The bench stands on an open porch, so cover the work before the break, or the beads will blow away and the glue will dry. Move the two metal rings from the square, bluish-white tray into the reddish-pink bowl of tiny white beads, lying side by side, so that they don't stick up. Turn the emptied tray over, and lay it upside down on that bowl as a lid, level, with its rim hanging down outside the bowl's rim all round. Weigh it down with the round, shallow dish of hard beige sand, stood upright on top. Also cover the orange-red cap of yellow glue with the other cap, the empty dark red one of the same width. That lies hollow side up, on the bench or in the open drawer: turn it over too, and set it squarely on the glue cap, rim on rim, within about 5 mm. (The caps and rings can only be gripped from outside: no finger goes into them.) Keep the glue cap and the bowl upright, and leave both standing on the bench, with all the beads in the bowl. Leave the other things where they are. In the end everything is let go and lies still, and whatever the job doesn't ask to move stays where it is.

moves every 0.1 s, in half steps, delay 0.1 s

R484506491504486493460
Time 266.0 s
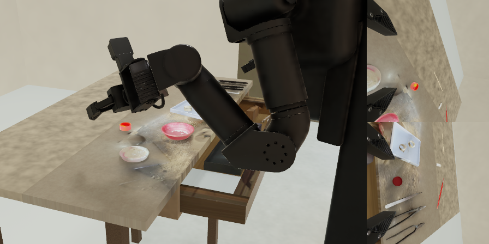C522 R555605634426560530540504592103e643591550 L450603513456558569584498554104e548594444

R470510482509472486460
R465514478510468482460
R462512480510468480467
R461512477510466480484e524472591
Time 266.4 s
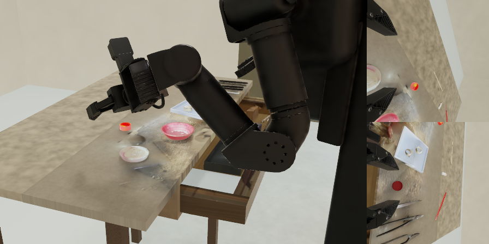C522 R550607631427565522526496597067e647589559 L450603513456558569584498554104e548594444

R460512479512466483492
R464512480512466483500
R463512478510466482500
R464512482512468481500
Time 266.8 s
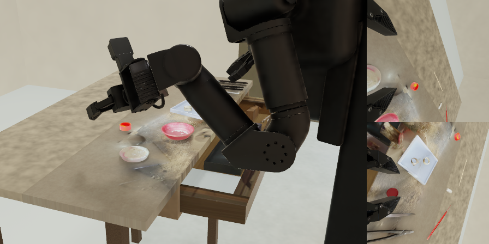C522 R542610626433574508497487599051e650582579 L450603513456558569584498554104e548594444

R464512482512468481500
R462510480510466482500
R462510482512466483500
R463510484512468483500
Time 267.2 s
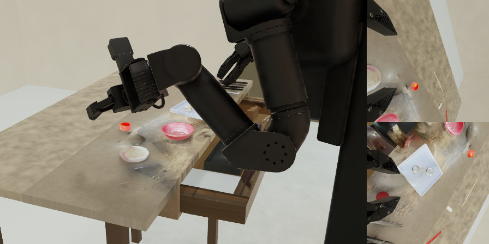C522 R535613621443582499472481594051e646575597 L450603513456558569584498554104e548594444

R463510484512468483500
R461508486512466483500
R461508484512466483500
R462506486514468483500
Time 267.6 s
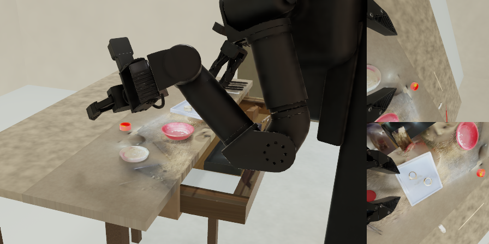C522 R528616616455589493448480583051e636568610 L450603513456558569584498554104e548594444

R462506486512468483500
R461508486512468483500
R459508485512468483500
R460508481512468483500
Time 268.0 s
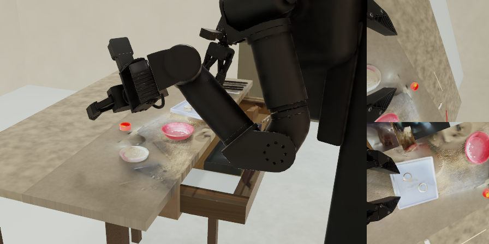C522 R521618613469595491427483567051e622564617 L450603513456558569584498554104e548594444

R459506483511468485500
R460508481511466485500
R459508483512468483500
R463508484511472485500
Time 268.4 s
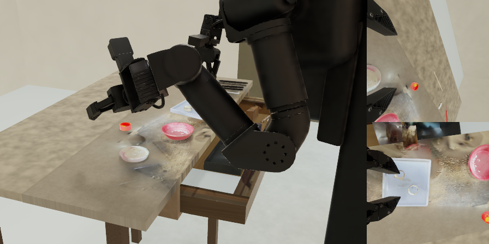C522 R513620609483598493412489546051e608561619 L450603513456558569584498554104e548594444

R468506488508476488500
R476506490505480489500e452470506
R484502497504490493500e470470509
R487498502508492496500
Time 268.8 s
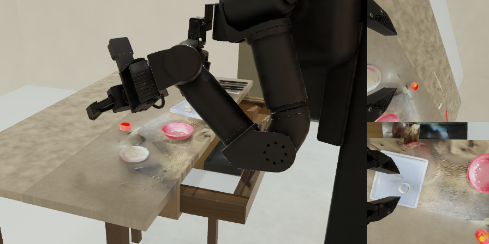C522 R508622606493600495405495531051e596558620 L450603513456558569584498554104e548594444

R489502496506490495500
R489502495504490495500
R489502496504492495500e476478503
R489502496504492495500e475474505
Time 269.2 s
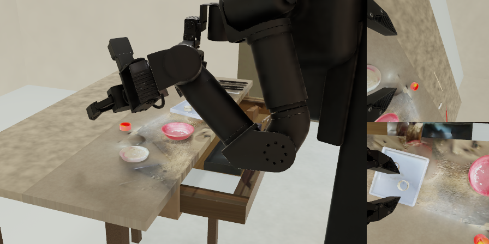C522 R506623605497600498403497524051e592556620 L450603513456558569584498554104e548594444

R487498500504490495500
R488500498503490497500
R494500498
hold
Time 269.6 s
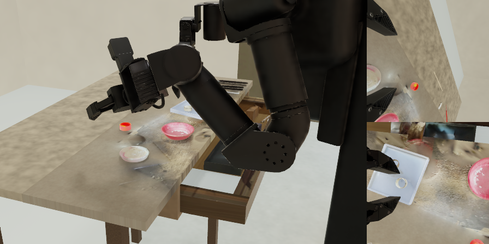C522 R504623604500600500402500518051e588553620 L450603513456558569584498554104e548594444

Re494488505
Re494488505
R500498506
hold
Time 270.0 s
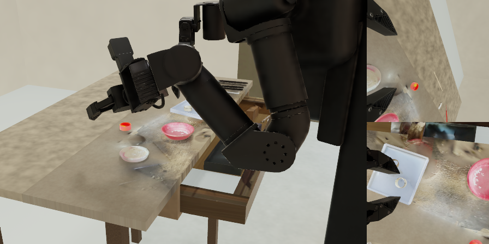C522 R504623604500600500402500518051e587551620 L450603513456558569584498554104e548594444

hold
hold
hold
hold
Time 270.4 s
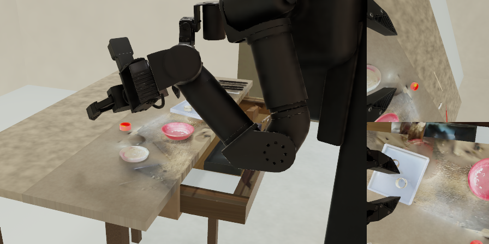C522 R504623604500600500402500518051e587551620 L450603513456558569584498554104e548594444

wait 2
R504520495500500500493
R509540490500500500493
R511546491499500497495
R508540494
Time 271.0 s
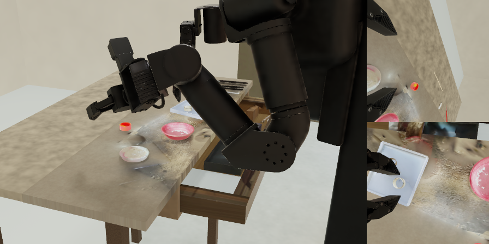C522 R504627604499600500402499518045e588553620 L450603513456558569584498554104e548594444

R501526496
R502518494
R501510496500500500473
R501506496500500500473e496494501
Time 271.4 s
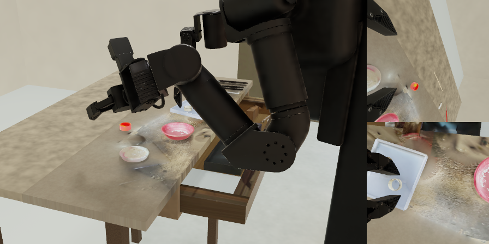C522 R505631604500600500402500518044e588554619 L450603513456558569584498554104e548594444

R501504496500500500480e496494501
R501502498501500498490
R501502498501500498490
R501502498500500500490
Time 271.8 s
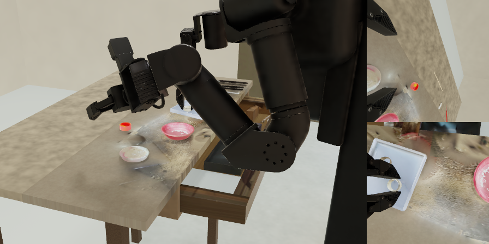C522 R505632603500600500402500519028e588554619 L450603513456558569584498554104e548594444

R499468496
R500436494
R486438479499488502490
R478458462499476502490
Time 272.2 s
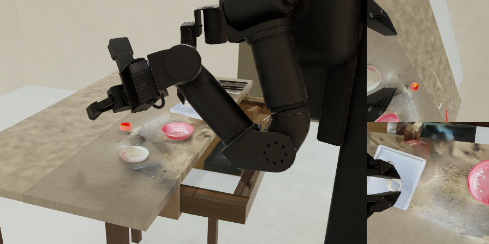C522 R506627602501600500402501518028e588552620 L450603513456558569584498554104e548594444

R478480443500470500490
R476492436502468501490
R477498434500468500490e460482487
R476498436500470500490e460480487
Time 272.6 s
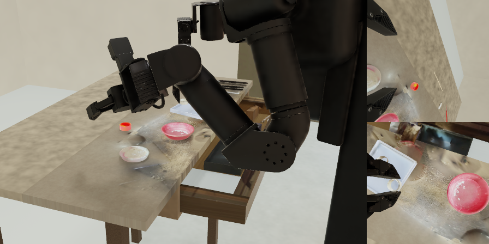C522 R501622590500600500400500496028e581549618 L450603513456558569584498554104e548594444

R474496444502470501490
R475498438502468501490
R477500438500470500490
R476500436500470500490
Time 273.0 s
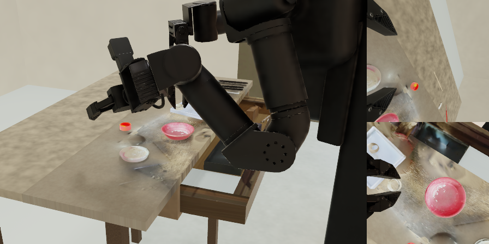C522 R497622577501600500404501473028e573547615 L450603513456558569584498554104e548594444

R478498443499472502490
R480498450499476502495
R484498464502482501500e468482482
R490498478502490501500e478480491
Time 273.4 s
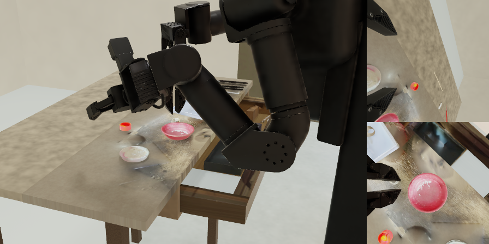C522 R493622566500600499410500456018e567547611 L450603513456558569584498554104e548594444

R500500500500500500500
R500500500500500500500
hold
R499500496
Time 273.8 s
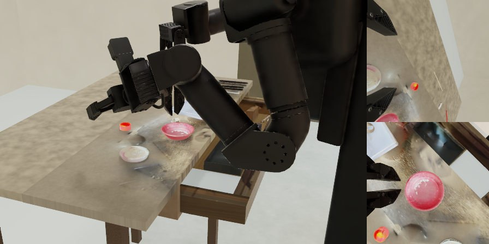C522 R493622565500600500411500454018e565545610 L450603513456558569584498554104e548594444

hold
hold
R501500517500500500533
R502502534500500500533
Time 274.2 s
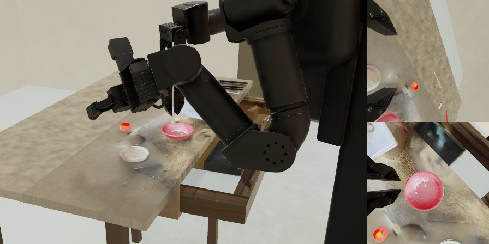C522 R493622565500600500412500453022e565545610 L450603513456558569584498554104e548594444

R501504542502502501524
R500500525502502501509
R500500519
R500502521
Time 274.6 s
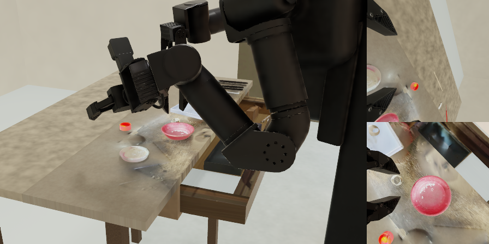C522 R493623570500600500412500453049e567544612 L450603513456558569584498554104e548594444

R501502523
R500502519
R500500515
R500500515
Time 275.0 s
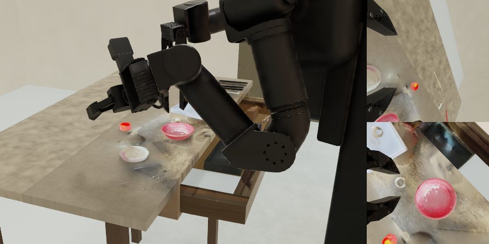C522 R494623574500600500412500453050e569544613 L450603513456558569584498554104e548594444

R502500515
R502500515
R500500513
R498500508
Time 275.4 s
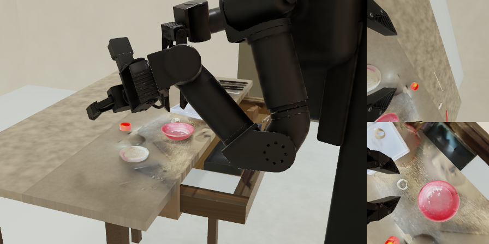C522 R494623576500600500412500453050e569544614 L450603513456558569584498554104e548594444

R499500504
hold
hold
R502516494500500500494
R504532487500500500494
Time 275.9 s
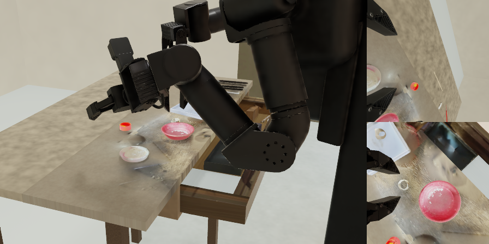C522 R494623576500600500412500453050e569544614 L450603513456558569584498554104e548594444

R507540485498500499495
R505538489
R504530495
R504524495
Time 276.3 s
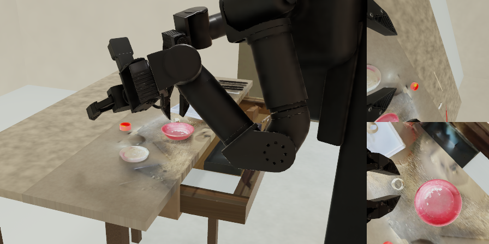C522 R494630575499600500411499454045e569546613 L450603513456558569584498554104e548594444

R503518497
R503512497
R501506496501500498473
R501504496501500498473
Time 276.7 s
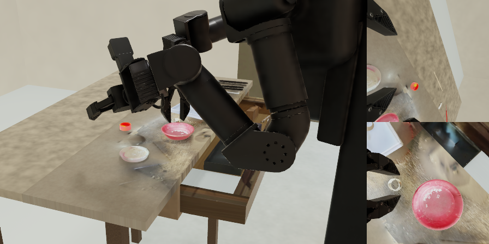C522 R494633575500600500411500454041e569548612 L450603513456558569584498554104e548594444

R501504496500500500480
R501502498500500500490
R503502499500500500490
R503502499500500500490
R503474497
R501446498
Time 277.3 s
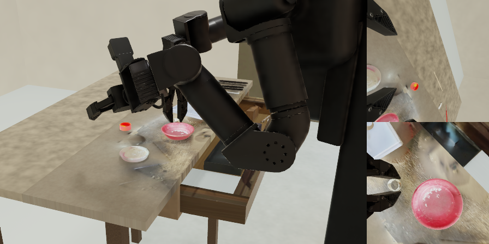C522 R495632574500600500411500454028e569547612 L450603513456558569584498554104e548594444

R488440484
R482448469
R485468455
R483482459
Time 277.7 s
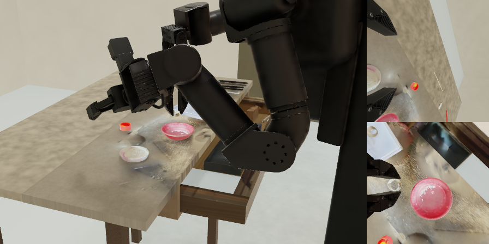C522 R495624571501600500411501454028e568545612 L450603513456558569584498554104e548594444

R488490465
R491492481
R493494483
R493494483
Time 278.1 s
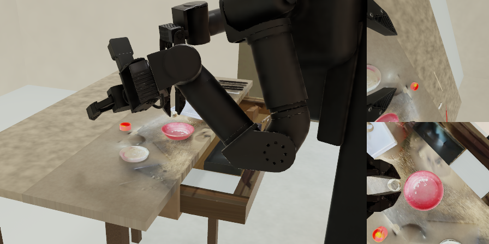C522 R493622564500600500411500454028e565545609 L450603513456558569584498554104e548594444

R493496481
R494496486
R495498488
R495498490
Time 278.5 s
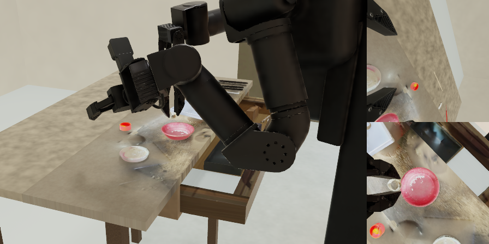C522 R492622561500600500411500454028e563545608 L450603513456558569584498554104e548594444

R495498488e489488495
R495498488e489486495
R493494496
R496494501
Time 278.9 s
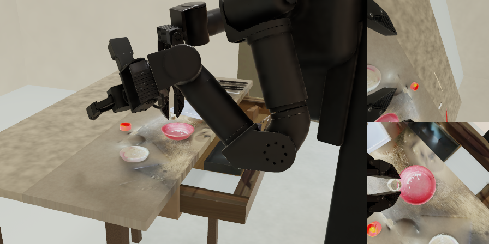C522 R492622558500600500411500454028e561544607 L450603513456558569584498554104e548594444

R496496501
R496496501
R497496501
R497496501
R497496501
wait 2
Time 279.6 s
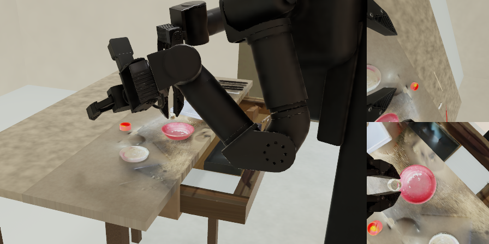C522 R491622559500600500411500454028e561544607 L450603513456558569584498554104e548594444

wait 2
R510508480
R521518460
R520534462
R514542477
R509538492
